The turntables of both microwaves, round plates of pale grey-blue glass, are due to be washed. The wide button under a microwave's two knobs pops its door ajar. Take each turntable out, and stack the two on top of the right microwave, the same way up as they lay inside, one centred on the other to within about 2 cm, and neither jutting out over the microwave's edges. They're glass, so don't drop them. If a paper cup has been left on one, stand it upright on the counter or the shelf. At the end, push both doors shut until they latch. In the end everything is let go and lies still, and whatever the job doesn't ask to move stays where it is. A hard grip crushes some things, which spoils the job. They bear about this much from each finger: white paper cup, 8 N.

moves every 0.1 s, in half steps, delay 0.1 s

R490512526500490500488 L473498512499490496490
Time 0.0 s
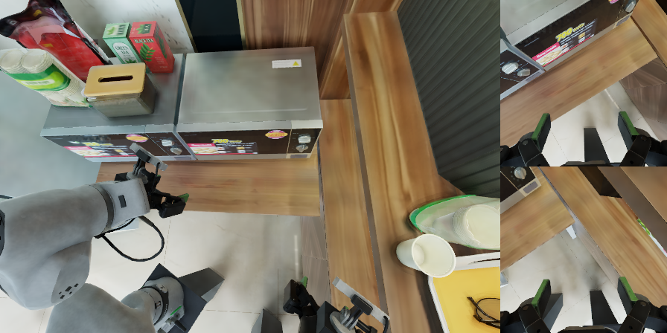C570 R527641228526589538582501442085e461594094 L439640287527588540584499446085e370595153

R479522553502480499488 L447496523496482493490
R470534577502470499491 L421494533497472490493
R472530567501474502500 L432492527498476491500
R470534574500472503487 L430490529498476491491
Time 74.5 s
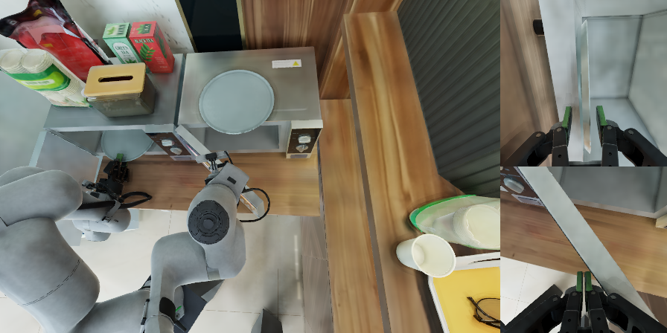C570 R467672297489590542598502521001e488571163 L342720345509503600500400503032e373604267

R559488553507514502498
R559490563505514503498
R561492574505516503498
R567496585504516502498
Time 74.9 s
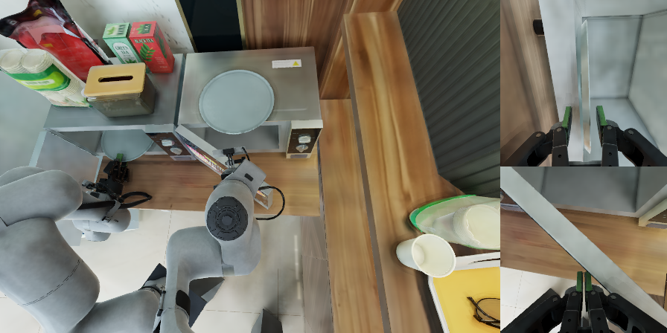C570 R477671301493590544599501514001e490571165 L342720345509503600500400503032e373604267

R555498576504514502498
R554500585504514502498
R554500591504514502498
R560498598504516502498
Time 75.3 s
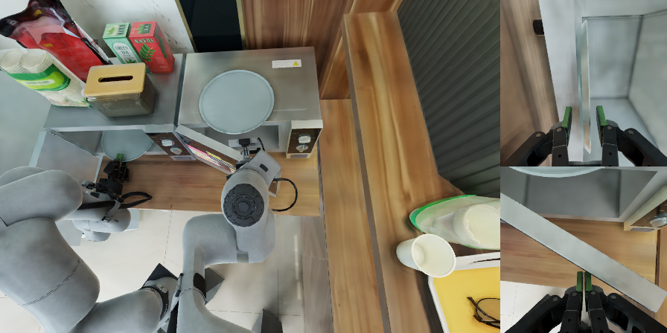C570 R487671308496589545600500508001e492573170 L342720345509503600500400503032e373604267

R547500586503514503498
R546500591501514502498e504532574
R544502598501514502498e502536581
R545500608501514502498
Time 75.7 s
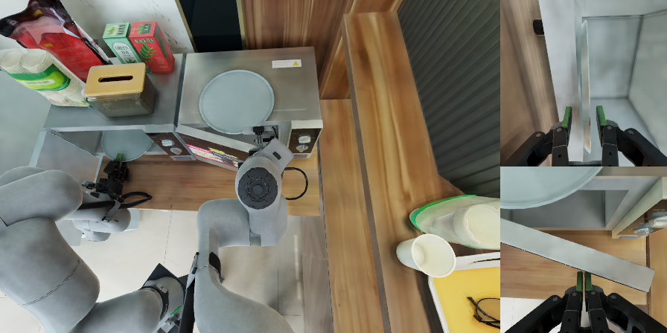C570 R496671317500589547600500502001e494575177 L342720345509503600500400503032e373604267

R528502591500512503498
R518504588500510503498
R511506586498508501498
R504504587500508500498
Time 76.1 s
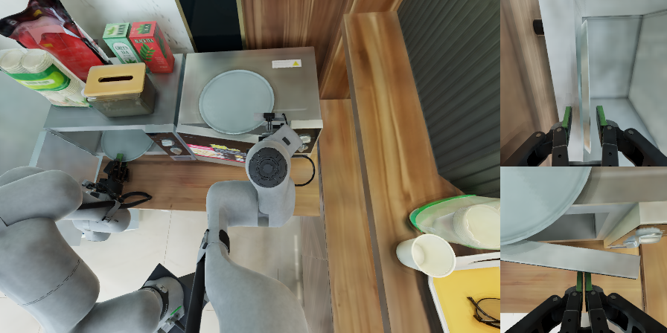C570 R500670326501588547600500497001e495579184 L342720345509503600500400503032e373604267

R505504589500508500498
R505504589500508500498
R505504589500508500498
R503504580500506500498
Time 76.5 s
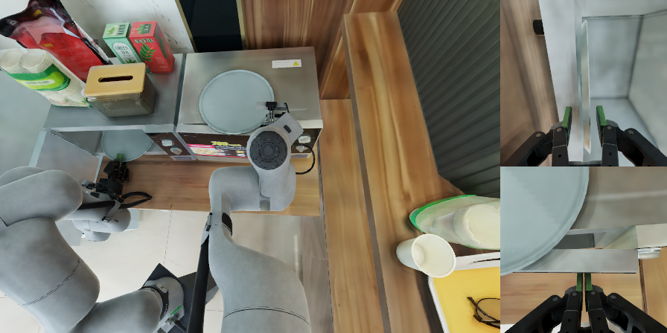C570 R501671333502589545600500495001e495582190 L342720345509503600500400503032e373604267

R505502581504506499498
R503500580506504498498
R502500576509504498498
R501500574509504498498
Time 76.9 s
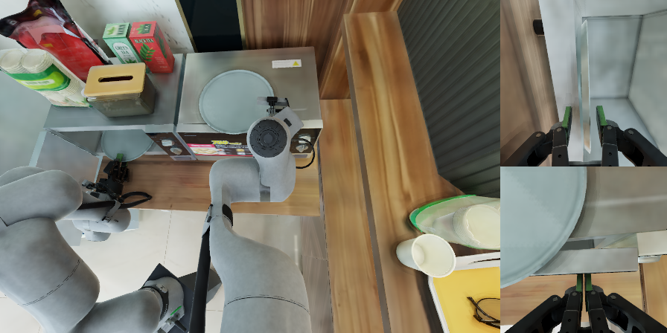C570 R502671335503590543600500494001e495584193 L342720345509503600500400503032e373604267

R501500571509504498498
R501500567507504499498
R501500564507504499498
R500498547507502499498
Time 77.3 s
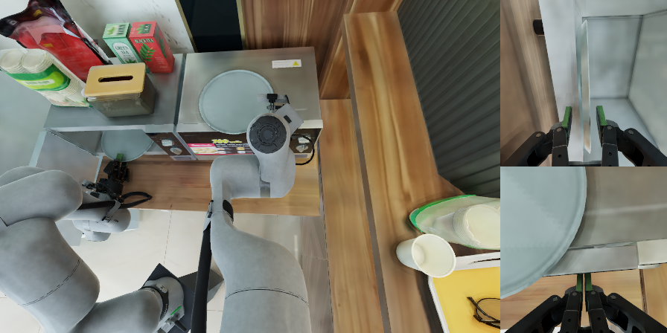C570 R502671338503590544600500493001e495586195 L342720345509503600500400503032e373604267

R500496528507502499498
R499490508507502499498
R498488494507502499498
R499486483507502499498
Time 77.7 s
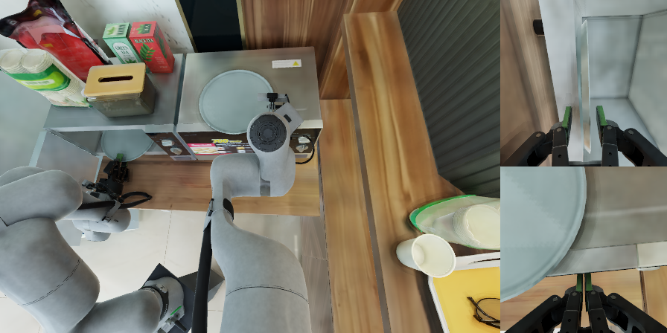C570 R502671338503589545600500493001e495585194 L342720345509503600500400503032e373604267

R498486473
R496486470
R497488471
R497488477
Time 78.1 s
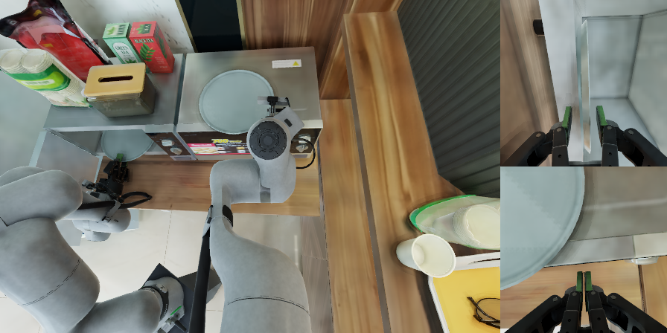C570 R502670334503589545600500493001e495583191 L342720345509503600500400503032e373604267

R496490480
R498490481
R499492483
R498492488
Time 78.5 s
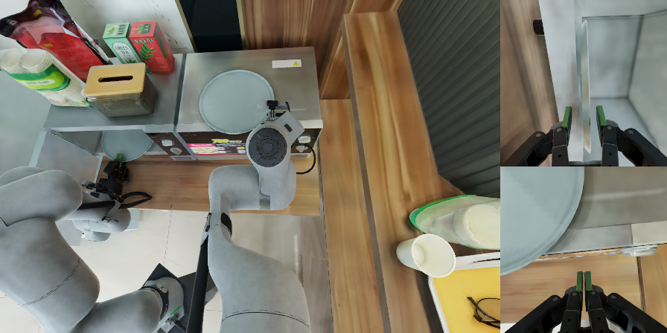C570 R502669331503589545600500493001e495581188 L342720345509503600500400503032e373604267

R498492494
R497494500
R498494504
R498494507
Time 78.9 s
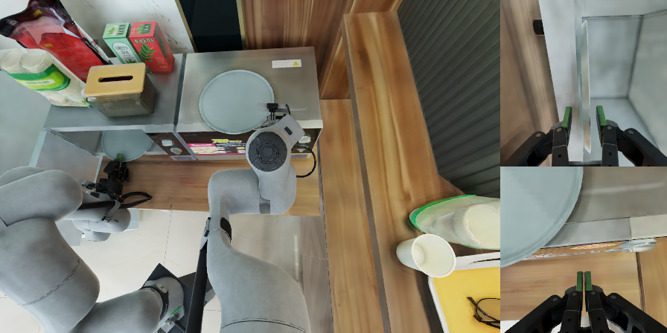C570 R502669329503589545600500493001e494580187 L342720345509503600500400503032e373604267

R498494507
R498496507
R495498504
R497498503
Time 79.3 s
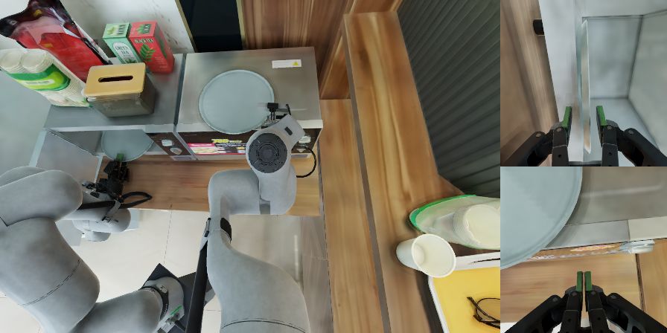C570 R502668330504588547600500493001e494580187 L342720345509503600500400503032e373604267

hold
hold
hold
hold
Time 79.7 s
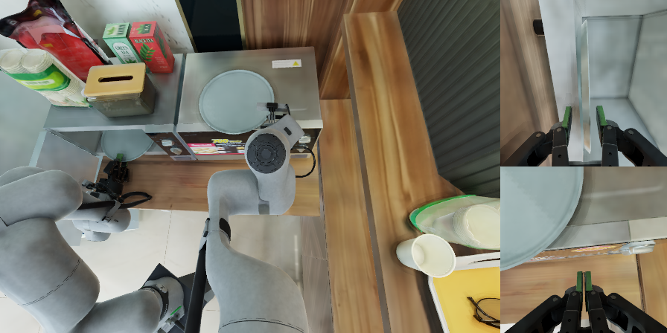C570 R502668330504588547600500492001e494580187 L342720345509503600500400503032e373604267

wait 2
R504472492 L500498500500500500479
R509444485 L500498500500500500479
R512418477 L500496500500500500482
R511428473 L500496500500500500492
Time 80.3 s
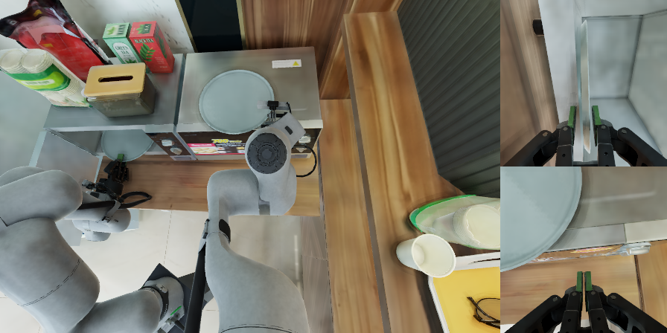C570 R503663330504587549600500492001e494579184 L342720345509503600500400503011e373604267

R508428462500494500520 L502498499498500501489
R504430455504488502520 L500500497498500501489
R503442453504486502517 L502500499500500500490
R502446446508480501530 L502490496
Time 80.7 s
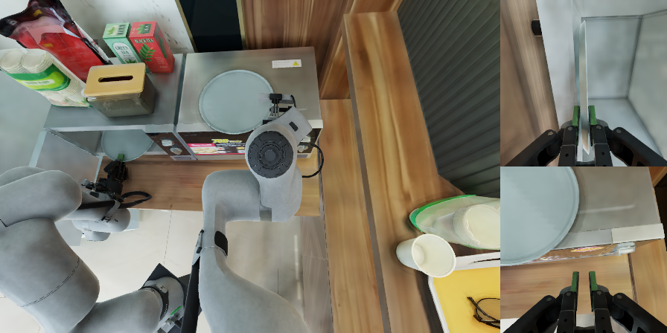C570 R504651326503586552600501493021e494575177 L342719346509503600500400503010e373604267

R497448443510476500521 L502480496503500500490
R493448441514474499540 L501458494507500499490
R492446440517472499534 L501434494512500498490
R491450442519474498540 L500424469514504499490
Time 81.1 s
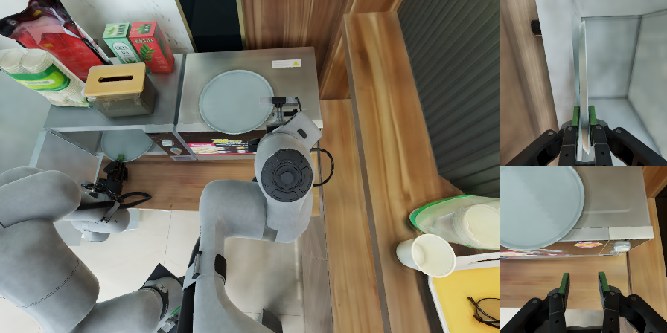C570 R504642319497582557600502503047e493572167 L342718345509504600500400504010e373602266

R491452445519476498539 L500420443514506499490
R493462454515480496530 L496426436516506497490
R495478468510484497522 L493428425519506498490
R498492481505488496513 L492430421522506498490
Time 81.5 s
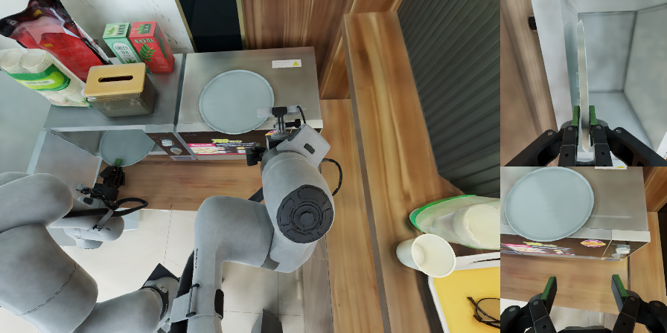C570 R503635312492577563599502511080e493570158 L343714335513505599500400505010e372599262

R499500493502492496505 L494432414520508499490
R501504502502494496500 L493436438520506499490
R503502503502494496500 L493434438520506499490
R501500504502494496500 L496432436520508499490
